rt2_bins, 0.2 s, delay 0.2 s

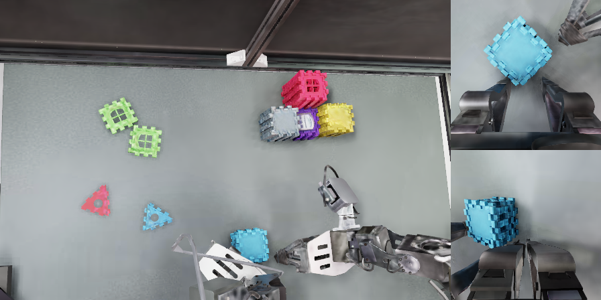R 78 -42 22, 0 56 -83, 4 -83 -56, 0. L 60 37 26, 10 -10 -99, -67 -74 0, 35. Camera 144 192 713, 16 -20 -96, -5 -98 20

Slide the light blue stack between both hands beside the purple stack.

0 128 128 127 128 128 128 255 128 128 128 128 128 128 99
